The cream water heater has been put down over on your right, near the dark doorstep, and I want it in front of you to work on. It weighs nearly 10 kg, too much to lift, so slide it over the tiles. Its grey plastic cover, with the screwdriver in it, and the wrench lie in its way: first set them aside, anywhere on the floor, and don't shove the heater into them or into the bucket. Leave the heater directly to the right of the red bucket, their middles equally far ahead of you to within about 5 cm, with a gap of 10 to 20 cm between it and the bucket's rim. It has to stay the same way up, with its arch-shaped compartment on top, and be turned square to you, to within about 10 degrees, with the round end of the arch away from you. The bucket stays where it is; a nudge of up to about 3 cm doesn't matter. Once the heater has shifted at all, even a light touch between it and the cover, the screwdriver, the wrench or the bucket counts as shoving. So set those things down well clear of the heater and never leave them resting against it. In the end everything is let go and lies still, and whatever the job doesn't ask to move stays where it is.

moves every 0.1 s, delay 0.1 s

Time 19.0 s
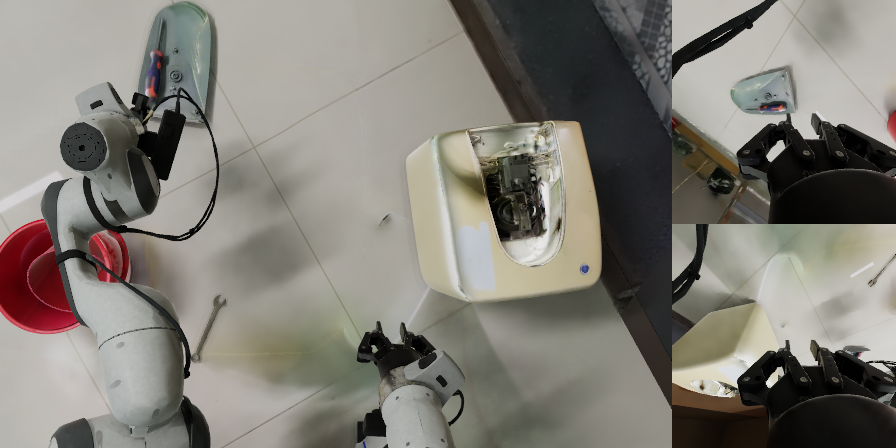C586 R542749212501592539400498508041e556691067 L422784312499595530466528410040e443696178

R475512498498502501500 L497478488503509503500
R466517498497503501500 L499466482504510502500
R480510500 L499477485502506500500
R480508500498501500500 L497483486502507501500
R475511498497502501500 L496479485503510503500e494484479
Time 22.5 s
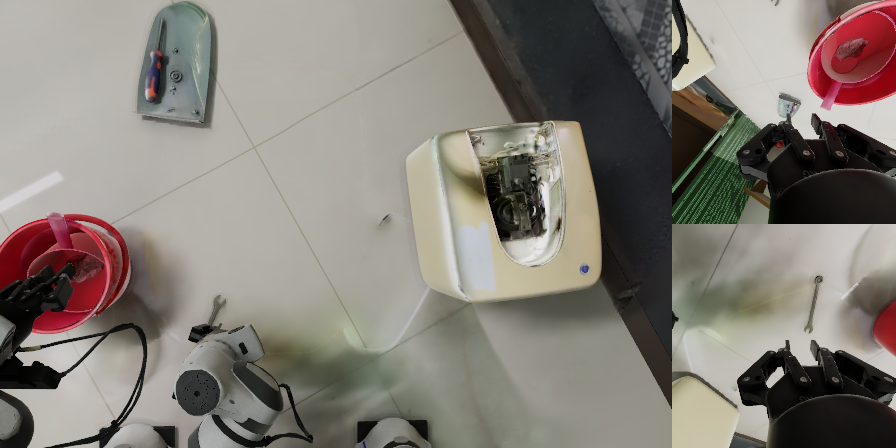C586 R464796204501599510405498532041e541668135 L401739240526580555406533496040e438678098

R476529495497503501500 L486495464503510502500
R487519503498502501500e512515554 L493498475502507501500
R489517500499501500500e499514533 L494499478502507501500e496507484
R485520496499502499500 L490498474502509503500
R483530494497503500500 L487495466503509502500
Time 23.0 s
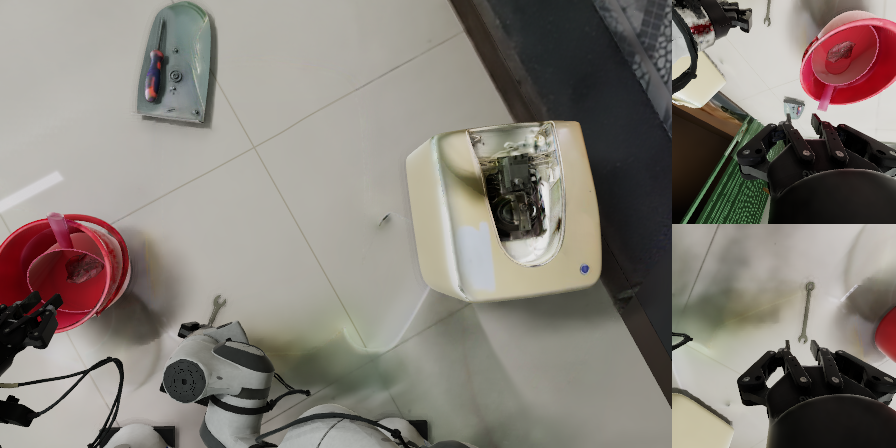C586 R456807202501600506406498535041e545674161 L396737227532578555405530512040e438682090

R489522501497502500500 L493497476502506501500
R492514503499501501500 L497501491
R491512498 L499503499
R491516497499501500500
R493513500
